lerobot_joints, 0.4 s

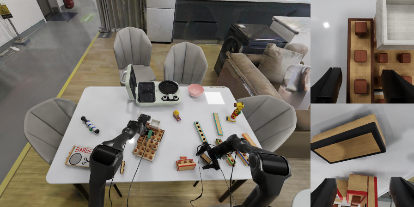R joints -12 104 -51 42 60 38, 272 -213 39, -7 58 -81, -98 -21 -6, 59. L joints -23 118 -82 -7 29 9, 464 110 51, 44 -20 -88, -41 -91 0, 43. Camera -74 79 875, 69 -4 -73, -3 -100 2
{"right_j1.pos": -11.7, "right_j2.pos": 104.1, "right_j3.pos": -51.1, "right_j4.pos": 41.9, "right_j5.pos": 60.3, "right_j6.pos": 38.5, "right_grip.pos": 71, "left_j1.pos": -22.8, "left_j2.pos": 118.0, "left_j3.pos": -81.7, "left_j4.pos": -7.1, "left_j5.pos": 28.5, "left_j6.pos": 9.5, "left_grip.pos": 51}

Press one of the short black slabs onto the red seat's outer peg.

{"right_j1.pos": -8.4, "right_j2.pos": 104.7, "right_j3.pos": -57.0, "right_j4.pos": 33.1, "right_j5.pos": 63.9, "right_j6.pos": 28.8, "right_grip.pos": 70, "left_j1.pos": -22.6, "left_j2.pos": 112.9, "left_j3.pos": -81.0, "left_j4.pos": -6.4, "left_j5.pos": 31.0, "left_j6.pos": 7.5, "left_grip.pos": 52}
